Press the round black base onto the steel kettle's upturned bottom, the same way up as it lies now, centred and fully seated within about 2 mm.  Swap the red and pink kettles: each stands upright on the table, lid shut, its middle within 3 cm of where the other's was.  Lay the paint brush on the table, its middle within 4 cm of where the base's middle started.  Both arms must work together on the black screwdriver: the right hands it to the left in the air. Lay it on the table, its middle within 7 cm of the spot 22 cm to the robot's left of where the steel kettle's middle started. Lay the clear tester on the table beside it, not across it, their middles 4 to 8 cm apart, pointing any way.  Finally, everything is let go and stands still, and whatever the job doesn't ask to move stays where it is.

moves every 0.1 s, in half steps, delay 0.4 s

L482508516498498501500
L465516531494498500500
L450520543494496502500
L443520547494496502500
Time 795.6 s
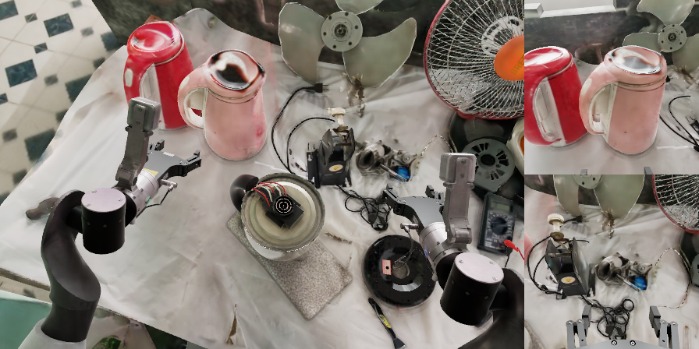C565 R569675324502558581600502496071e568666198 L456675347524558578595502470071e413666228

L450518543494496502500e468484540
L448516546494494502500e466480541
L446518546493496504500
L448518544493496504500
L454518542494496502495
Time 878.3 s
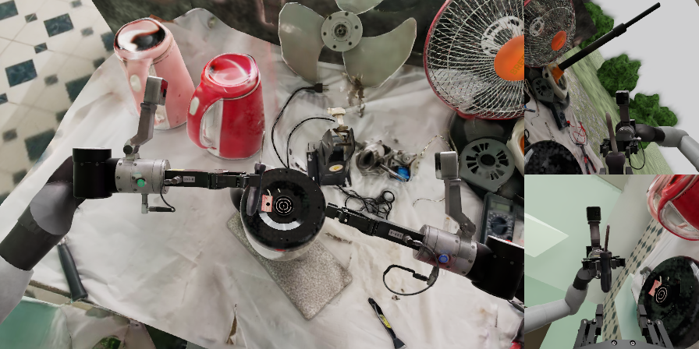C565 R526651305407506538523588542041e618605220 L495646316600504498503413451024e386644252

R555508512490508480500 L457514508501496525490
R555510512492510479500 L455512509502496522490
R563524509487510475500 L447516511502496529490e471436500
R555516510491508482500 L453514511501496525490e473438501
R553520512493508481500 L457516508501496525490
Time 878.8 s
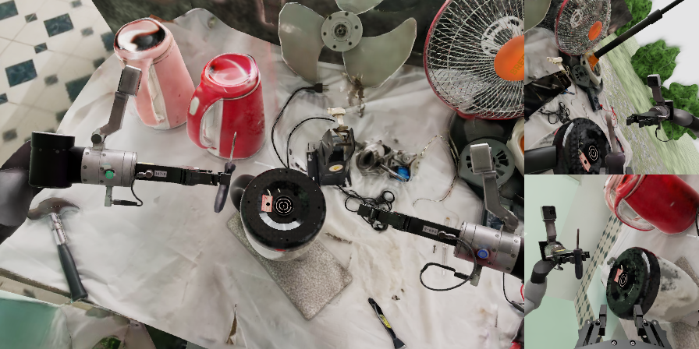C565 R541655306414530542544585529033e620600211 L483650319596528502526416452024e376631251

R561534510487510477500 L453520509501494527490
R553530510490508478500 L457516508501496525490
R550532509490508480500 L460520507501496525490
R555540510488508479500 L461526509501496527490e492468502
R550538509488508480500 L464526506501496525490e495470504
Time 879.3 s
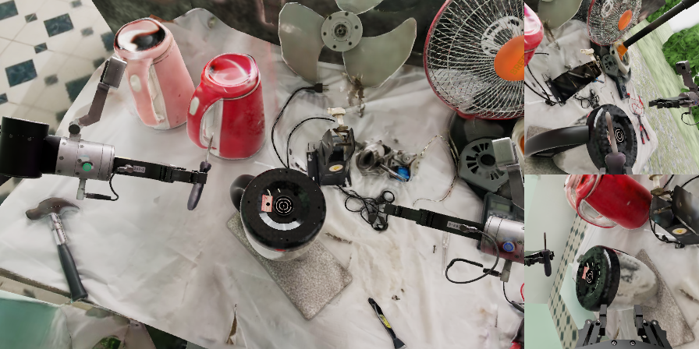C565 R555661308425550543561577517033e620599208 L471654321587548506545424453024e371619251

R548540507490508480500e499512511 L469530507503496524490
R550548507487508477500e499514513 L472536506501496525490
R547550505488508479500 L474538503500496523490
R545548506488506480500 L482542503500496523490
R552550506488508479500 L484550502499496525490
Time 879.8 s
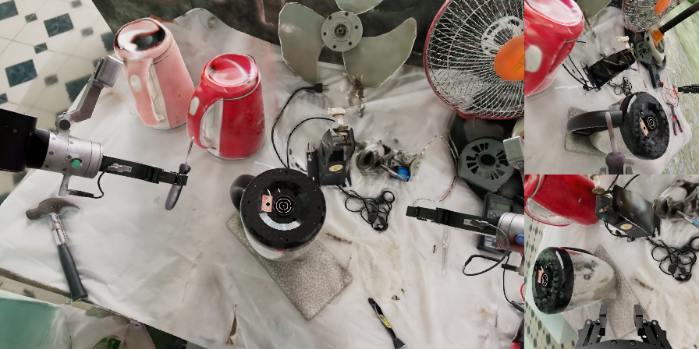C565 R569670310440568543576565504033e620598209 L461660323574567509563437454024e369612251

R549548505488508479500 L488546501500498523490e507504517
R547548504486508479500 L492550500500498523490e507504519
R550550507486508479500 L490558501501496527490
R547548505488506480500 L496558501500496523490
R547550505488506479500 L498558499500496523490
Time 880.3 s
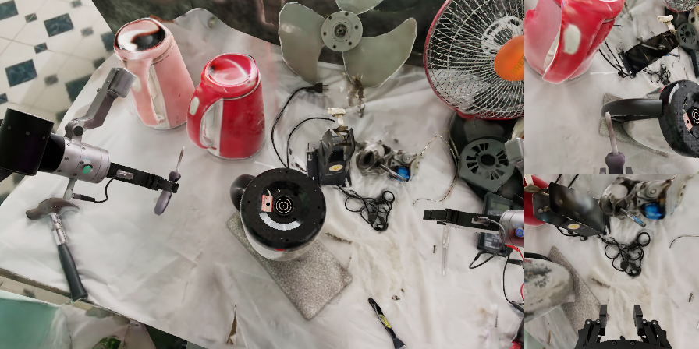C565 R582682312459583538588547492033e620601213 L455671324557582512577453457024e370614253

R551552504485508477500 L496562501501496525490
R547548504486508479500 L499560498500498523490
R542554503488508479500 L500560500500498521490
R540560503488508479500 L498562501500496523490e525522528
R538562502486506481500 L496562499500496523490e527520530
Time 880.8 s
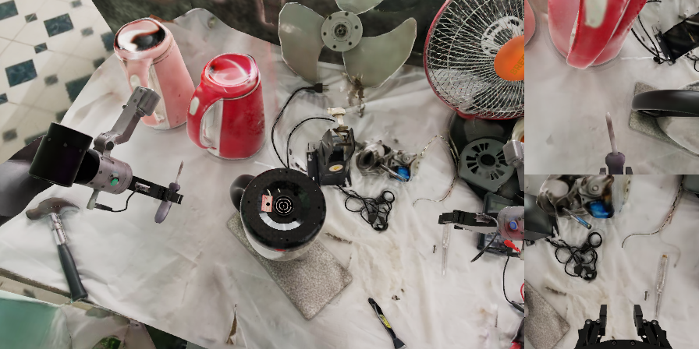C565 R595694314479593530594527482033e618602221 L452686325535592515588473460024e374619258

R525558501489506484500 L498566499500498521490
R510556499492504488500 L498572501500496516490
R503554497493502490500e484532525 L499570498497496513490
R503534497494502493500e489526513 L496546495496498509490
R498514499 L499538498
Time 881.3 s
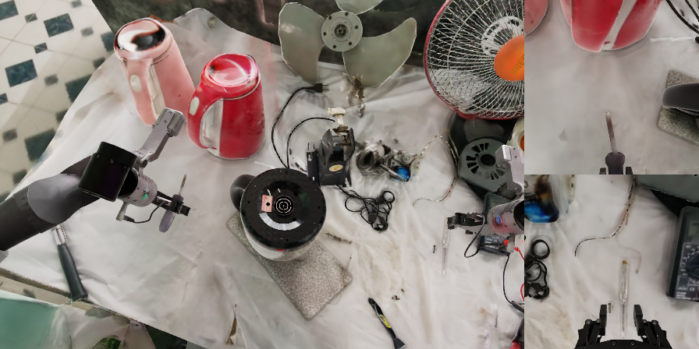C565 R606708315499598521596507473033e616606231 L450702325515598516593492463024e380626264

L500540500e505504505
L500542494e505502505
L498532499
L498522501
L499520498
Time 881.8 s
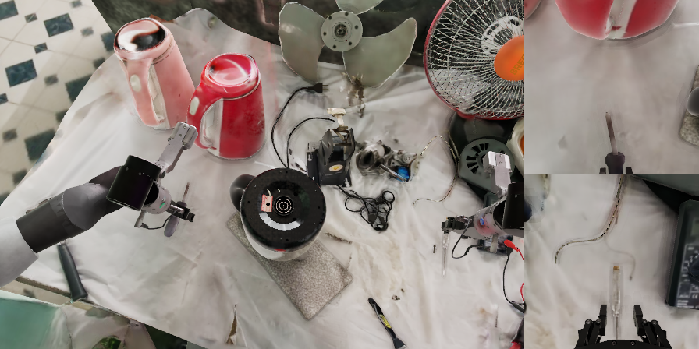C565 R608716315505598517596500471033e613611236 L450715325507598516594499465024e385632267

L499520498
L499520498
L499518498
L499514496
L499512498
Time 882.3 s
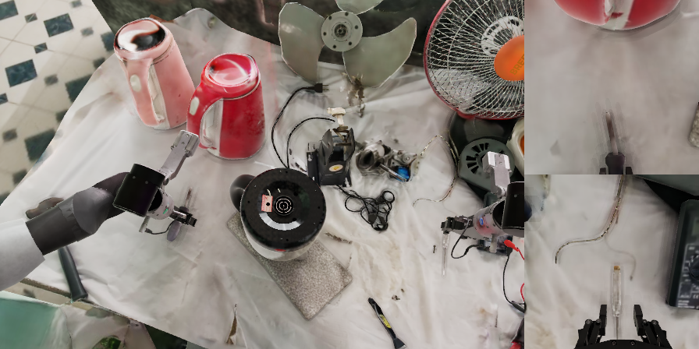C565 R607716315505598517596500471033e613611236 L450721325507598516594499465024e386633267

L499514498
L501510498e500494506
L501506496e499494504
L497506497
L496506495
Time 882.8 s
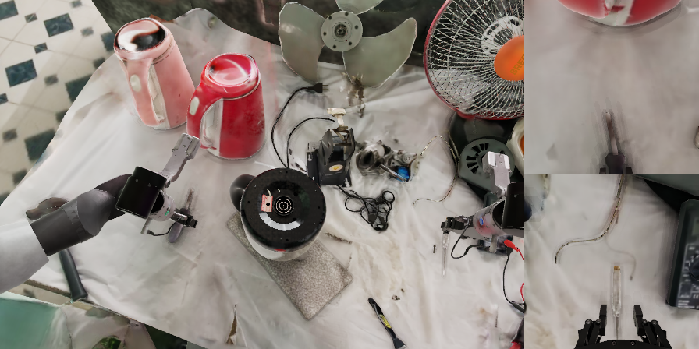C565 R607716315505598517596500471033e613611236 L450724325507598516594499465024e387634268

L496506495
L496506495
L496506495
L496506495
L496504495
L497504497
L497504497
L497504497
L497504497
R496522495 L497504497500500500519
R492544492502498499500 L497504497500500500519
R493546491 L497504497501500502515
R498538492
R501524498 L498476501
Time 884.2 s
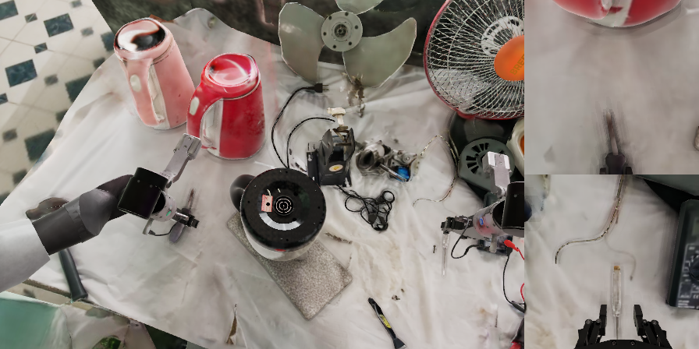C565 R607716315505598517596500471033e613611236 L450724325507598516594499465025e387633268

R499514496 L500456500
R499508498 L500450508
R500504500 L501468510
R500504500 L498474509
R499504498 L497472505
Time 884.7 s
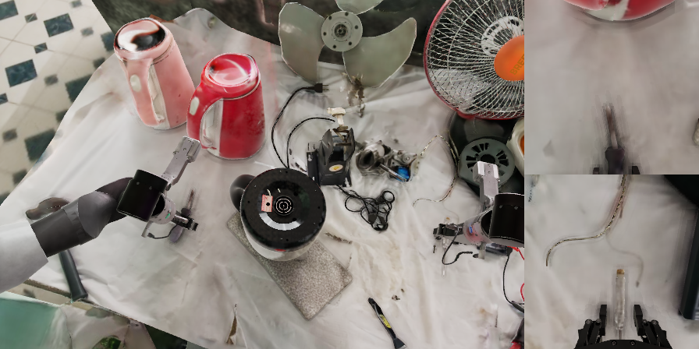C565 R606725314505598517596500471033e611615238 L450723323506599515594500465041e386633268

R499504498 L498472507
R499506498 L500476506
R499506498 L500480506e496482507
R499506496 L500480506e496482507
R498508494 L498480507
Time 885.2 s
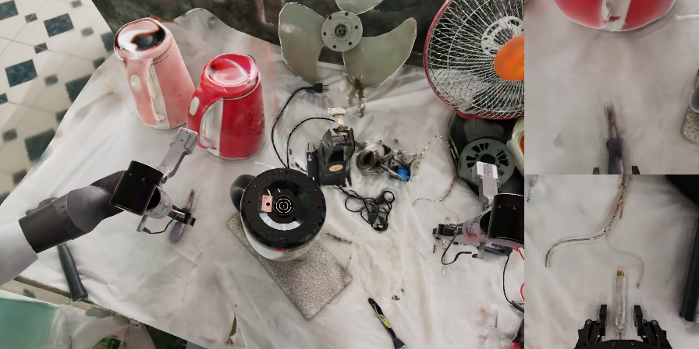C565 R606725314505598518596500471033e611615238 L450716324506599516594500465041e384630268

R498508494 L499480504
R498508494 L499486504
R498508494498500501468 L499492504
R498508494498498501468 L499494504
R496506495498498501480 L499496504
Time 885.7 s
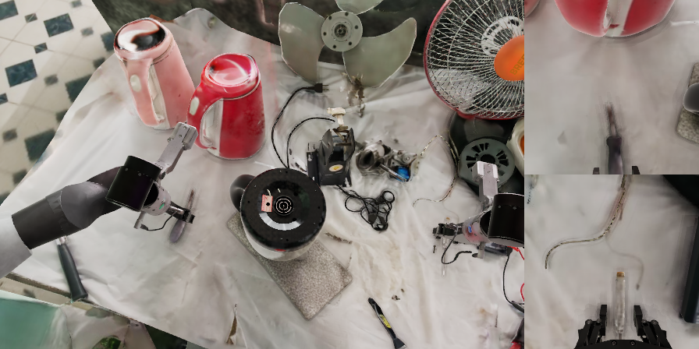C565 R607725314505598518596500471032e611615238 L450712324506599516594500465041e384627269

R499502496500500500491 L500496506
R499502496500500500491 L500496506
R499502496500500500491 L499496504
R499502496 L499496504
R499502496 L499496504
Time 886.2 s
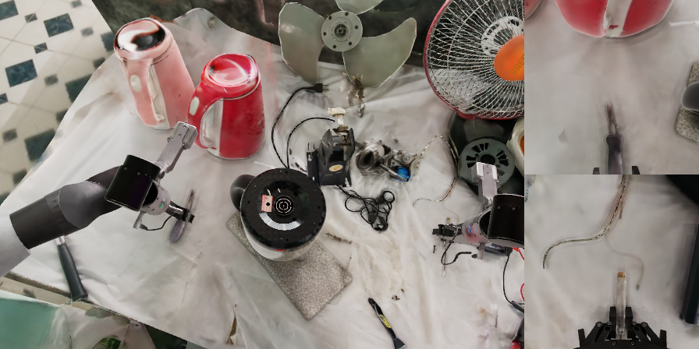C565 R607726314505598518596500472011e611615238 L450711324506599516594500465041e383627269

R499502496 L499496504
R499502496 L499496504
R499502496 L499496504
R499502496 L501496504
hold
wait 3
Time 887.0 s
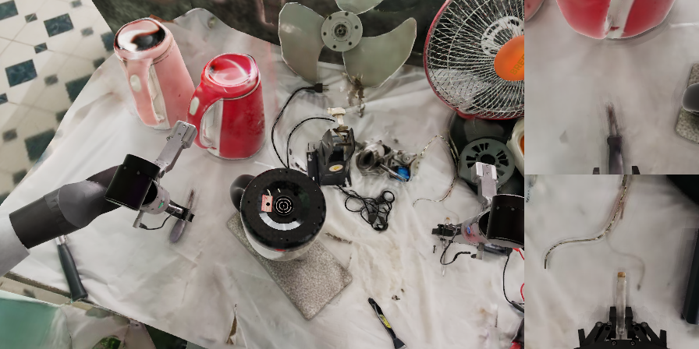C565 R606726314505598518596500471011e611615238 L450710324506598516594500465041e383627269

R499472498
R499442498
R503448510
R485434513510496512491 L500478500499502488500
R466414503514492521491 L499456502498504480500
R458402507520492528491 L486432508501504473500
R449410504521490531491 L490420507500506465500
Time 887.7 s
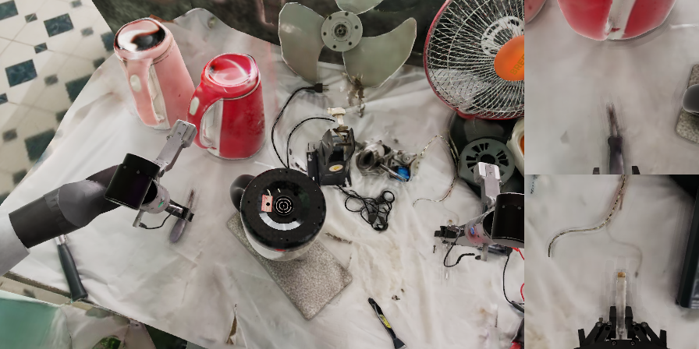C565 R606721312505599516596500472011e613613235 L450710325506598517594500465041e382626268

R451414501521490531491 L484414509500504465496
R450416499521490531491 L483416505500504465500
R450416499521488531491 L485418506500504465495
R452416499521488531491 L483420505499504467500
R450416499521490531491 L487420506499504467500
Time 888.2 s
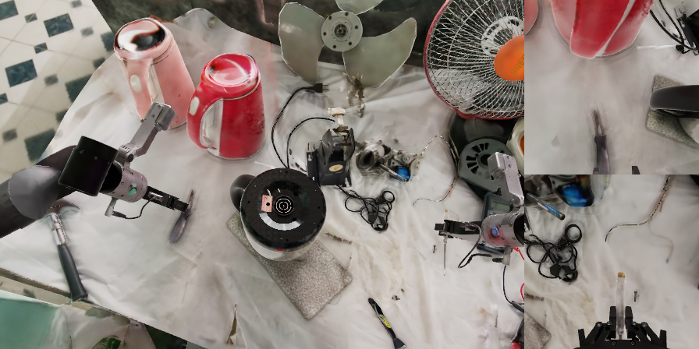C565 R594702311481594527595525481011e618606223 L451695325532594514588476460040e375617262

R448418498521490531491 L490422507500504465500
R441424498521490531491 L501428504500504465500
R437428499519490530491 L511434501499504465500
R429436497519488530491 L526442495499506465495
R423438499521490531491 L534450495500504465495
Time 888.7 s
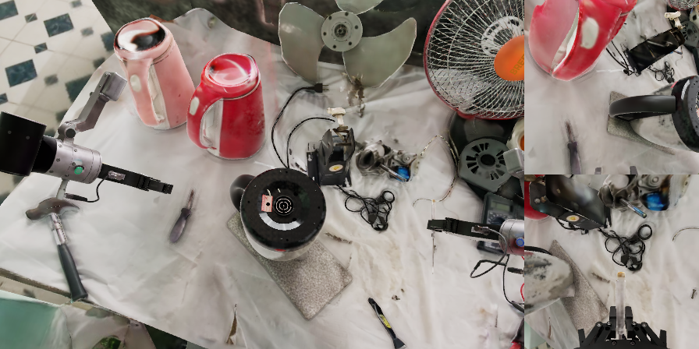C565 R579683309450578539584555497011e620602211 L450673326562577511573448455036e369607253

R429454497518490526491 L541464491500504469500
R434464496515492523491 L542476488499504473500
R437468499512492521491 L544480488497504476500
R431472499512492521491e499520513 L550484486497504476500
R429474499512492521491e498524515 L556486484499504475500
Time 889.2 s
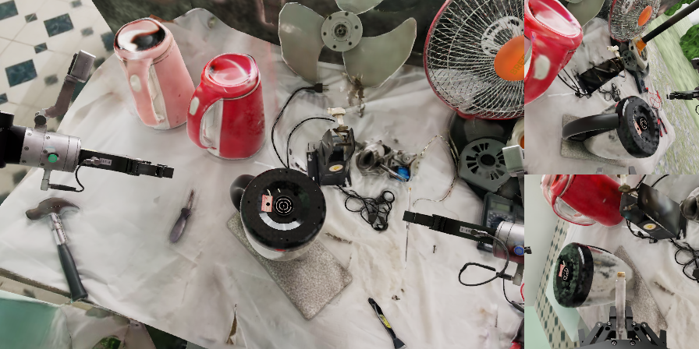C565 R561666307427553544564575515010e620601206 L457656325585552507549427452032e368605251

R426476496512490521491 L561488481497506476500
R454484498508494512491 L540496487498504484500
R452482501510494512491 L542496486500504484500
R440476502513494517491 L554492485498504480500
R425476498512492521491 L565492480497506476500
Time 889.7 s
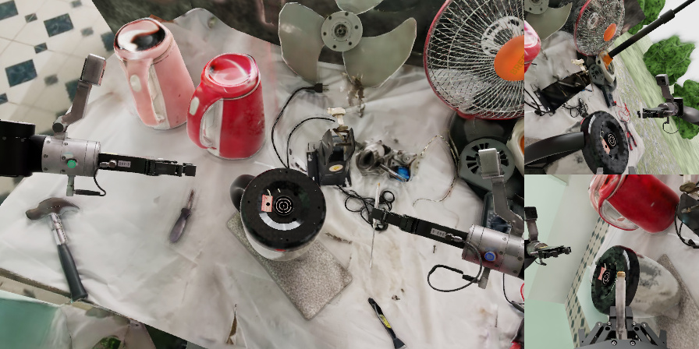C565 R544659306416532544546584528010e620604209 L470650323595532504530418451032e369609253

R450484499508494514491 L543496484498504484500
R449484498508494514491 L544496486498504484500
R442478502511494518491 L551492488499502482500
R439480498511492518491 L551494484498504480500
R452484499508494514491 L542496486500504484500
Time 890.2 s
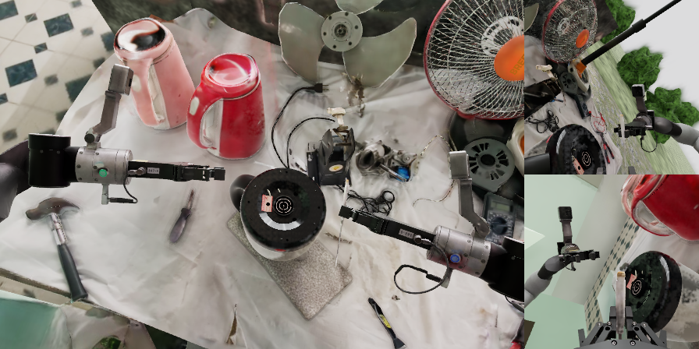C565 R530655306410516541532587537010e619609214 L483647319599515500513414451032e372616257

R471490502506496507491 L524500491500502492500
R478490502505498505491e492522508 L521500492498502494500
R478488504506498507491e492524508 L521500494498502492500
R478490504506498507491 L521500494498500492500
R483492505505498505491 L515502496500500494500
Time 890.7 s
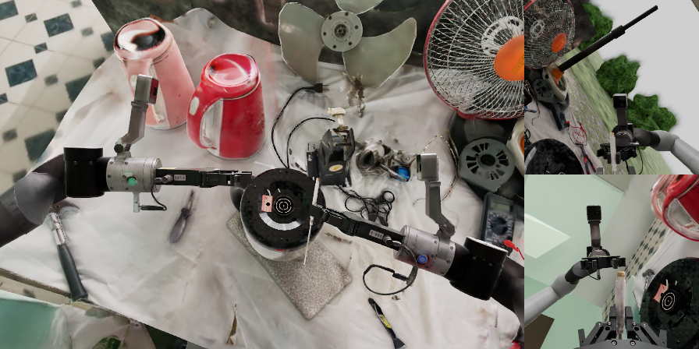C565 R517651305407501537519588544010e617614221 L493645316600501498499413451032e377623261

R485490504505498505491 L513502494500502494500
R487490504505498505491 L513502494
R487490504505500505491 L513502496499500496500
R487492506505500505491 L513500496498500494500
R489492505 L509502495
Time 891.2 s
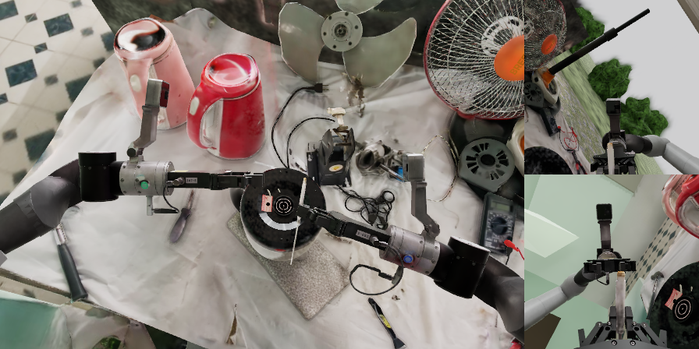C565 R512650305407495535513587547010e615618223 L498644315600495497494413451032e379626262

R495494505 L503504497
R501494504
R502494506
R502494506
R501494504
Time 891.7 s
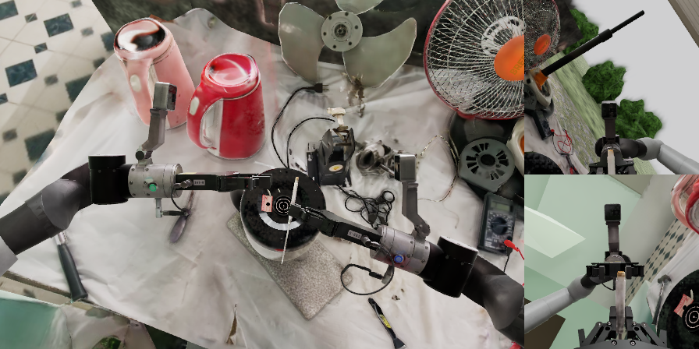C565 R509649305406491534510587548010e614620225 L501643315600491496490413451032e381629263

R502494506
R502494506
R502496506
R502494506
R502494506
R501494504
R501494504
R502494506
R502496506 L518500499
R502496506 L532502497
R502496506 L534500495
R501494504 L522498496
R501494504 L518496497
R501496504 L518496497
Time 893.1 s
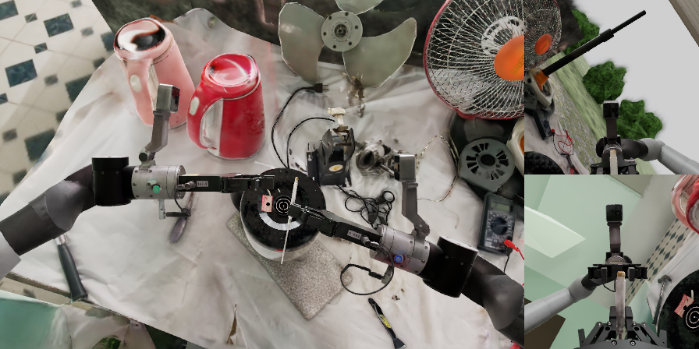C565 R509649305406491534510587548010e614621225 L503645314600491496491413452032e381630264

R501496504 L517496495
R501496504 L515496496
R501496504 L516496498
R501496504 L516496498
R501496502 L514496498
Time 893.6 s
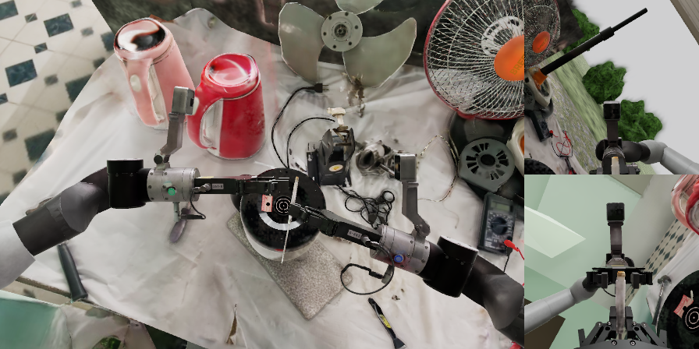C565 R509649305406491534510587549010e614621225 L508645313600491496490413452032e384632265

L508496498500500500468
L502496499500500500468
L500498500502500499480
L500498500502500499491
L500498500500500500491
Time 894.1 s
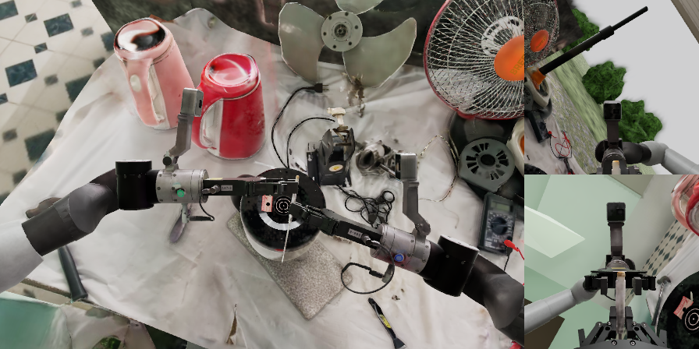C565 R509649305407491534510587549010e614620225 L512645313600491496490413452026e386634266

L500498500500500500491
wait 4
R501500502500500500519
R501500502500500500519
R500500500500500500515
hold
hold
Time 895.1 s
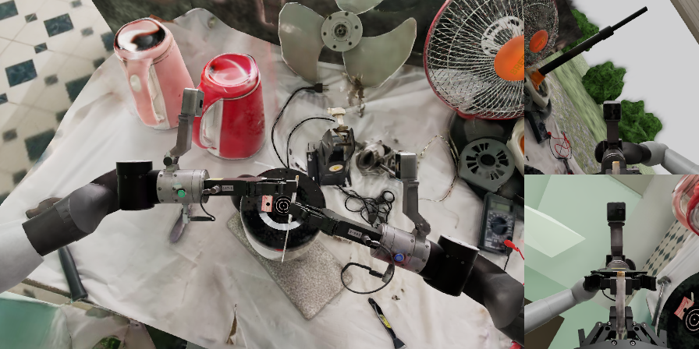C565 R509649305406491534510586549011e614620225 L512645313600491496490413451010e386634266

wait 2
R529502492 L472500506
R558502484499498498500 L445502511501500502491
R549506490 L454504513
R544510479498496492505 L456510514501498510491
R549510461499490488505 L447512517500498516491
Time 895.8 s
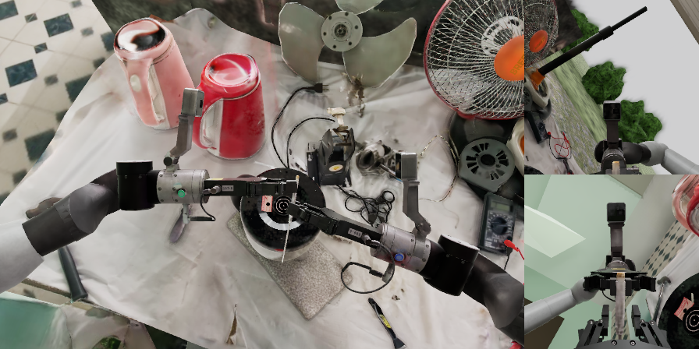C565 R510648305406491534509586550028e614620224 L511644313599491496490413451010e385633266

R561512458498490486500 L436510524502496520491
R542506472499492490500 L457504516500496515491
R539510468499492488505 L461506515500496515491
R548512455498488484505 L454510515501498518491
R554514449497488482500 L446510521502496522491
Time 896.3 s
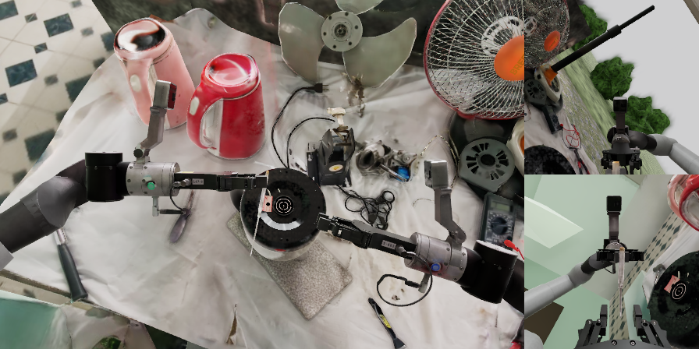C565 R522650298404497529512586549032e617614217 L498646316600499497498413451010e379627263

R538508464499492488500 L463508517502496516491
R536512465498492486505 L461506517503496518491
R543520455499490482505 L453510517500496523491
R551522452498490478500 L444510524501494525491
R533514468498494486500 L465506516502496514491
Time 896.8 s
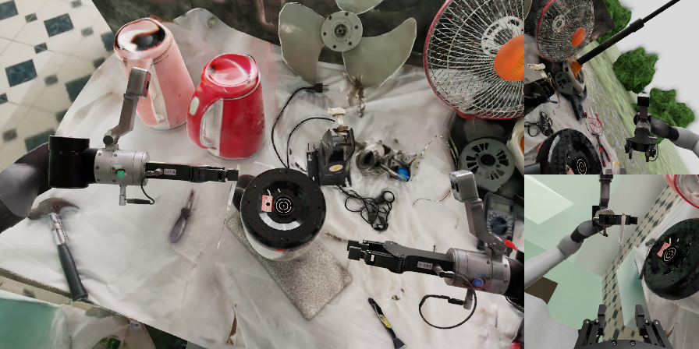C565 R533652288402509520518585550037e619607209 L487648320599515500513414451010e374619260

R530518473500496484500 L457506518502496516491
R539534462499494473500 L442514523501496525491
R536530467499494475500 L443510526503494524491
R528532473501498475500 L444510524503494524491
R526542476502500470500 L437516526500496529491
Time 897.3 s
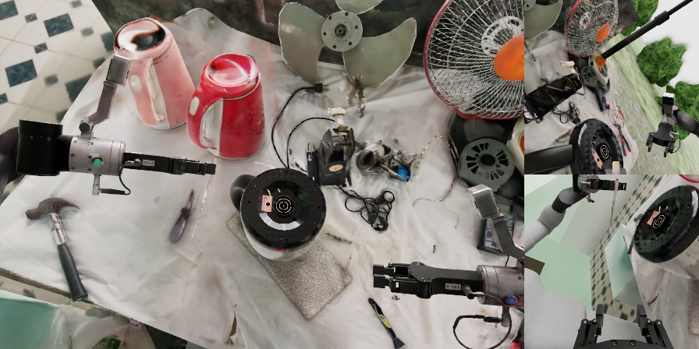C565 R543657279404525512528582550041e620602202 L477651324595531503529417452010e372613257

R523536479500500477500 L448512523500496523491
R521538480499502475500 L453516526503494524491
R525552478501502466500 L445532526503494532491
R517536481500500477500 L462520519502496520491
R517536479500502477500 L470526519502496520491
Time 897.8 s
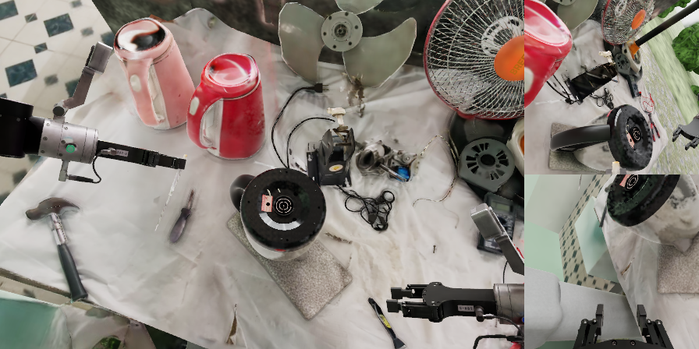C565 R551667271412547510545573551041e619597196 L462655329585553506549426453010e370609256

R525554476501502466500 L463546523500494531491
R515536479500500477500 L475530515500496521491
R513534480498500480500 L485536513501498518491
R525550476500502471500 L480556516502496529491
R516538477500502477500 L488546510500496521491
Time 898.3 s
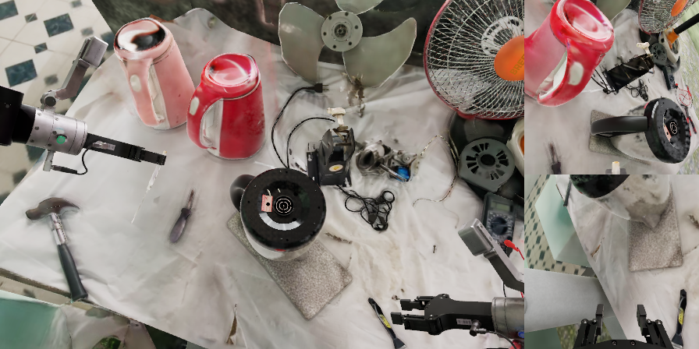C565 R557678268428568513563558551041e618594192 L451663334569571510567441455010e371608257

R512534478498502480500 L496546509499498519491
R519544478501502473500 L494562514499496525491
R516540477499500475500 L500558508500498521491e516506529
R516538475498500478500 L498558509500498521491e516502529
R521544478501502473500e503496512 L492564515499496527491
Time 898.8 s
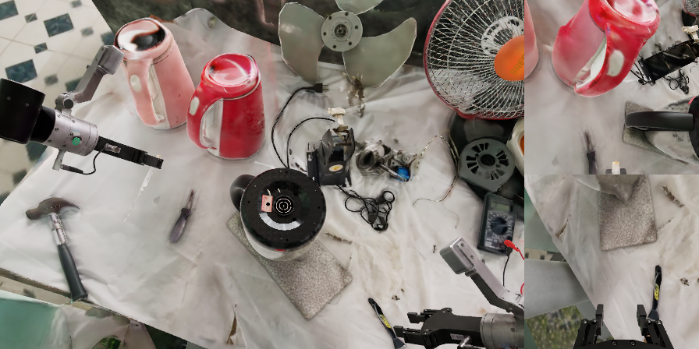C565 R562688264445582514575542551041e617592189 L445674338552584513580457457010e373611261

R514540477499500475500 L501558512500496523491
R507544473498500478500 L503560510500496523491
R511550474499500473500 L497568511499496525491
R507546473498500478500 L500562508500498521491
R497544476498498484500 L502564506500498516491e529510529
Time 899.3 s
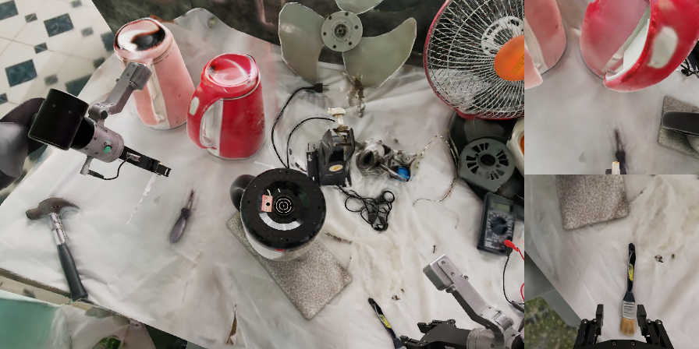C565 R569699260467593517584521549041e618592190 L443690341531594515589477461010e378615268

R495548476496498487500 L499572504499498517491e531512529
R494548477497498488500 L495570505499498517491
R496532485496500493500 L502544506500498508491
R495514491 L501540498
R499504496 L499542498
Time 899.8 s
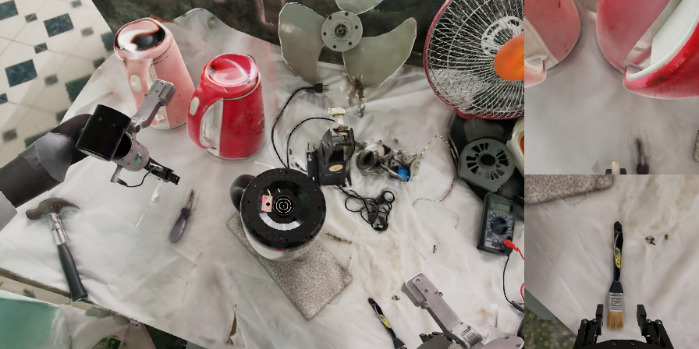C565 R572710255487598517587503549041e619596195 L442706344512598516593494464010e385620275

R501502496 L501544496
L501536496e511500509
L501526496e509496510
L498518501
L501514502
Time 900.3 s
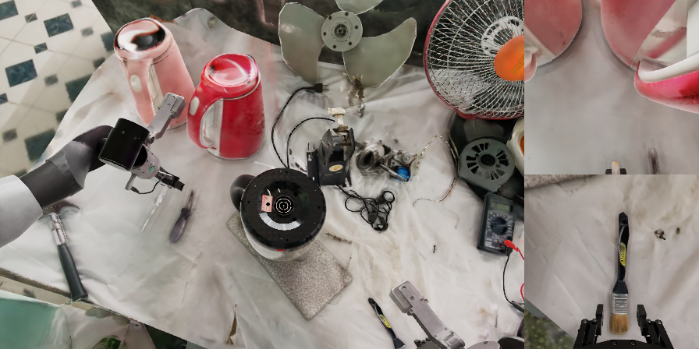C565 R571715253491598516587500549041e619600198 L442717345507598517594500465010e389623278

L502516499
L501518498
L501514498
L501514498
L501514498
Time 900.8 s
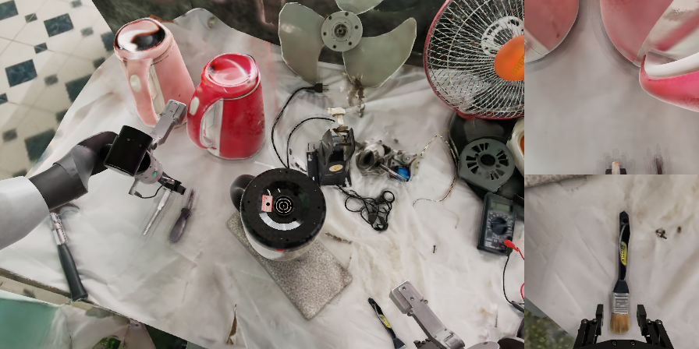C565 R571715253491598516587500549041e619600198 L442722345507598517594500465010e391624279

L501512498
L499506498e504494507
L501504498e502492506
hold
hold
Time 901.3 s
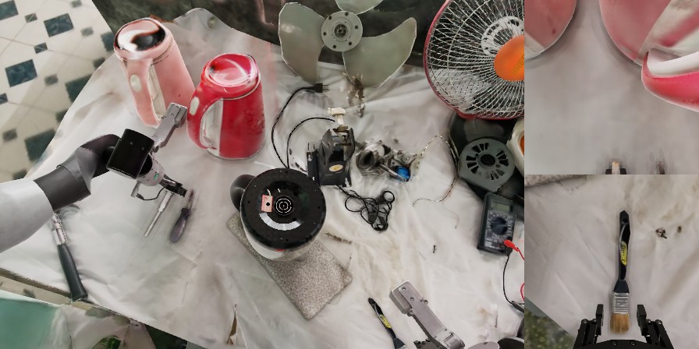C565 R571715253491598515587500549041e619600198 L442725345507598516594500465010e392625280

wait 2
R501518498 L500500500500500500519
R503538497 L500500500500500500519
R499542496 L500500500500500500515
R498538499
R498526499 L500480500
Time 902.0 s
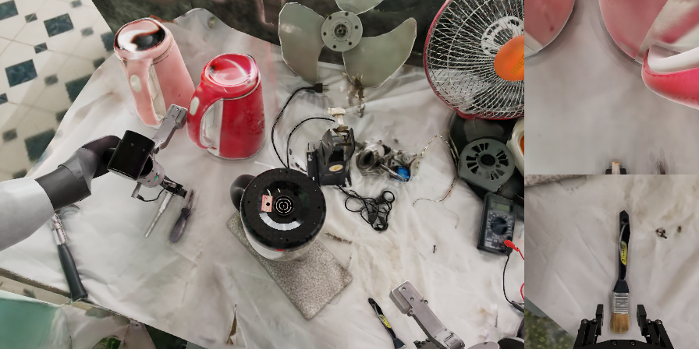C565 R571716253492598516587500549041e619601198 L442726345506598516594500465011e392624280

R498518499 L500460500
R498510501 L499446504
R499506502 L499448504
R499504502 L499456504
L497464503
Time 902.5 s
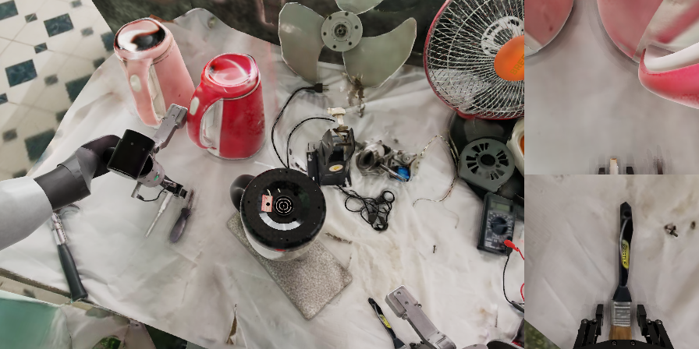C565 R572724252492598515587500549041e619605201 L442723344506599516594499465027e392623280

L497476503
R498502501502500499460 L499480502e497480505
R498502501502500499460 L498482501e497478505
R496500501501498502472 L495482504
R496500501501498502478 L496484501
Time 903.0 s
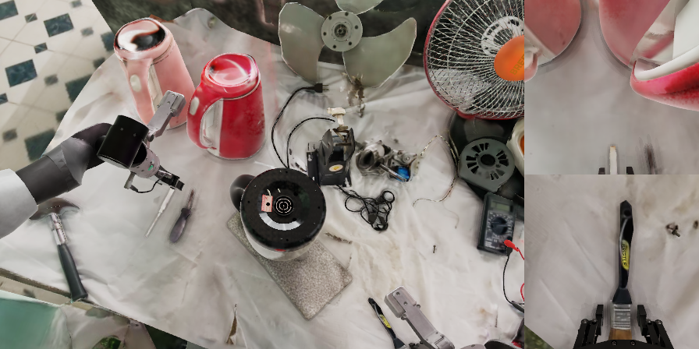C565 R572725252492598515587500549041e619606202 L442713344507599516594499465027e389619279

R498500501500500500477 L498486499
R498500501500500500477 L498486501
L498488501
L499492502
L498496501e501488504
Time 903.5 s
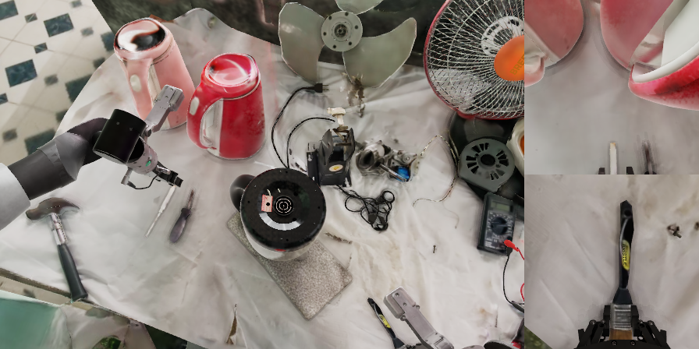C565 R571726252491598516587499550024e619606202 L442709345507598516594499465027e388616280

Le501490504
L496498501
hold
hold
R498472501
